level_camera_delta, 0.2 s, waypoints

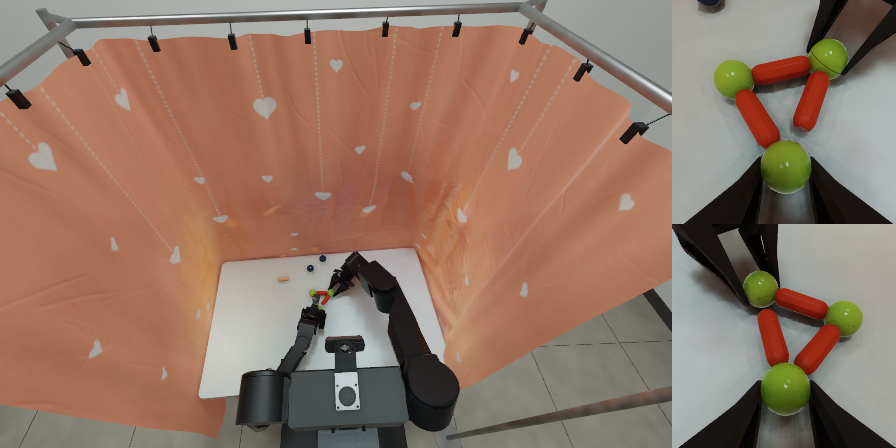R -23 1228 595, -64 59 -49, -63 -4 77, 33. L -87 1230 506, 15 71 68, 97 1 -23, 33. Camera 1252, 0 78 63, 100 1 0

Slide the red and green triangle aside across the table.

R500500500500500501490 L501502499500500499490
